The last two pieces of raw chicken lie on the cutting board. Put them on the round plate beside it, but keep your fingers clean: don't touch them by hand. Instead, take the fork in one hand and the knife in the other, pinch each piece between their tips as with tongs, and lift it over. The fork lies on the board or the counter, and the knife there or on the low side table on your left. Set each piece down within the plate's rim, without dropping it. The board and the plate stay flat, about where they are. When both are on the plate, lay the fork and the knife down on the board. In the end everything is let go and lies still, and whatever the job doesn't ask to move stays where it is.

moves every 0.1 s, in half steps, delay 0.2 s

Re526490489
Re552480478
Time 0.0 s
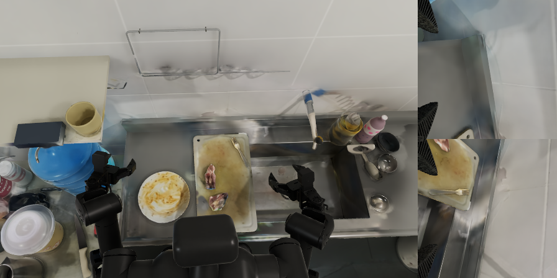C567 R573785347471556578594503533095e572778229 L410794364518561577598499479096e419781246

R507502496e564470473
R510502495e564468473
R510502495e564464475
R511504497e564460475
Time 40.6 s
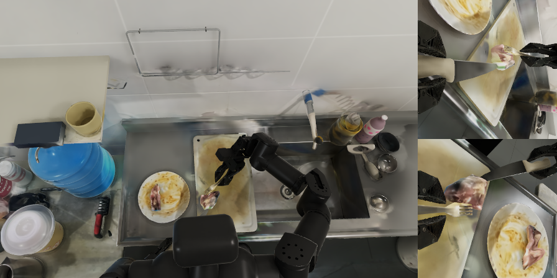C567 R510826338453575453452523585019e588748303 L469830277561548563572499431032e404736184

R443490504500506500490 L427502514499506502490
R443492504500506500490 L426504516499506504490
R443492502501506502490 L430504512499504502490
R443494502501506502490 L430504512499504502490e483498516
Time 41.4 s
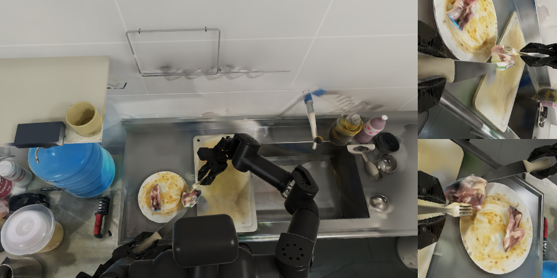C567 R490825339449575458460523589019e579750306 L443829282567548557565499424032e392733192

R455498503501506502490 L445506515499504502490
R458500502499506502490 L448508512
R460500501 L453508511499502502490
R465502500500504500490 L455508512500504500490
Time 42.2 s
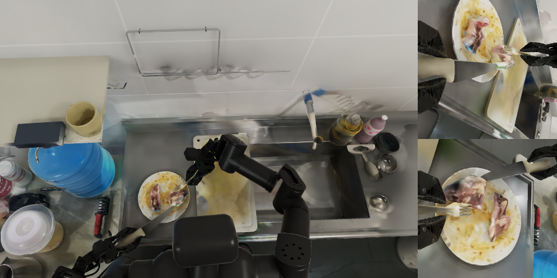C567 R476826340446575461466523591019e569753308 L426831286571548552560498420032e387736200

R477508501 L471512508
R480510503502502501490 L474514509500500500490
R487506502 L483510507
R490508499 L488510505
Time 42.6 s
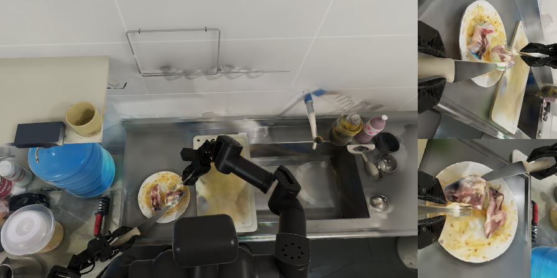C567 R472828340445575462468523592019e565754307 L421832287571548551559498419032e386739202

R490510499500502500490 L489512503
R490508499 L489510503
R492508500 L493510502500500500490
R494508500 L496510501
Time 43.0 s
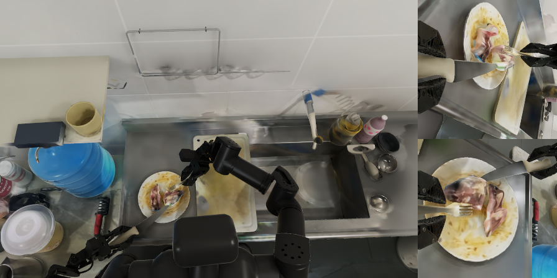C567 R470830340445575463469523592019e564755307 L419834288572548551558499419032e386741203

R496508501 L496510501
R496506501 L498510501
R496508501 L498510499
R494504500 L498508499
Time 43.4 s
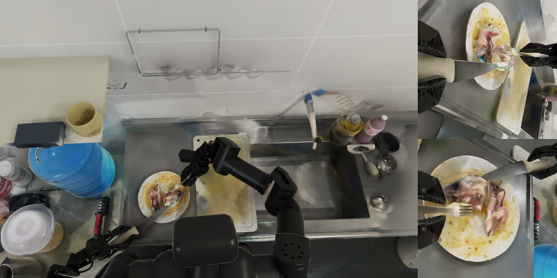C567 R470831340445575463469523592019e563755307 L418836288572548550558499418032e387743204

R494502498e500492506 L496504499
R496498501e502492507 L496502499
R499496502 L496502501
R497496503 L496502501
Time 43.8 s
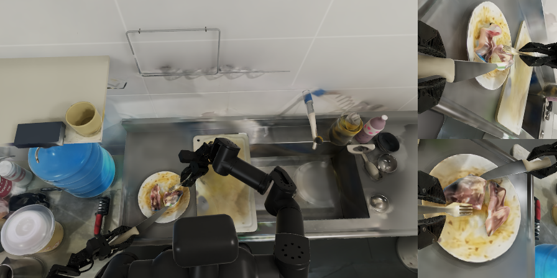C567 R470833340445575463470523592019e563755307 L418837288572548550558499418032e387744204

R497496503 L496504501
R498496501 L496502501
hold
hold
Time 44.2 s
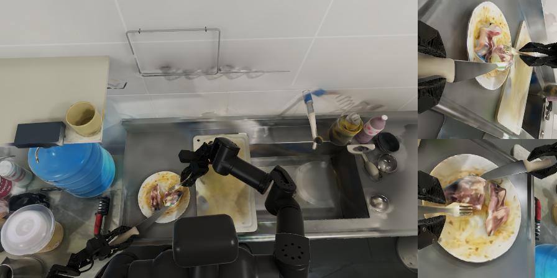C567 R470833340445575463469523592019e563755307 L418837288572548550558499418032e387744204

hold
hold
R498500506 L499500496
R498500512 L499500489
R501498519 L500498479
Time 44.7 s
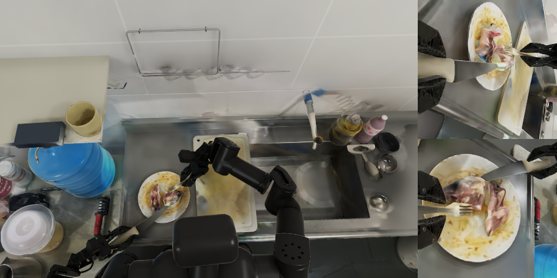C567 R469832340445575463469523592019e562755308 L418837288572548551558499419032e387744204

R500496527 L502498471
R503490524 L507484475
R504486516 L514470481498506499490
R514482515505508504490 L528456496499506498490
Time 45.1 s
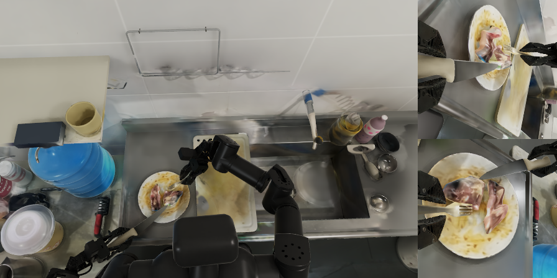C567 R469832342445574462468524592019e561754308 L417835286571547553560500420032e387742203

R526480518507516504490 L538450505499502498490
R543490525508524502490 L554458516501500498490
R548494527507528504490 L563472521498498499490
R543500523505524504490 L556482517498498499490e511496484
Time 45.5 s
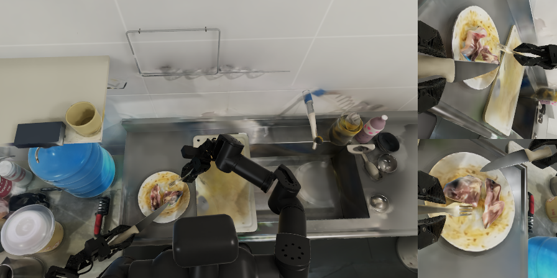C567 R471827344441574468474520594019e567754307 L421826289571546554561500421032e386735200

R547504524508526502490 L557486519501498498490e515506486
R548504529509532505490 L560492528501496498490
R542506521506524502490 L553492520
R544510520506524502490 L553494520501498498490
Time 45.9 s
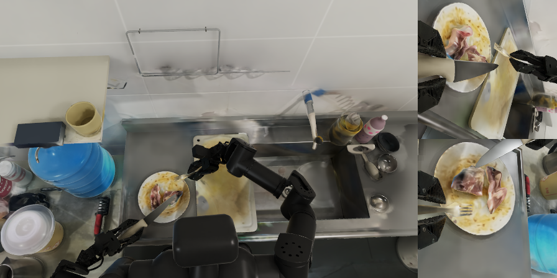C567 R479826349433573483491515598019e578756302 L431822296568546557565500424032e387734198

R544504528509530505490 L558498528500494500490
R544508521506524502490 L555494519
R542510519504522501490 L554494520501500498490
R548506529507530504490 L560500528501496498490
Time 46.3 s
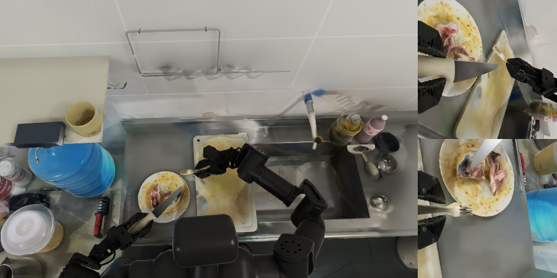C567 R486826353429571498508510599019e587758294 L440821302565545561568500427032e388737198

R543510523506524502490 L553496520e517530499
R545512518506522502490 L552498522501498498490e521532500
R546508526510530503490 L559502532501494498490
R544510521506524502490 L553494524
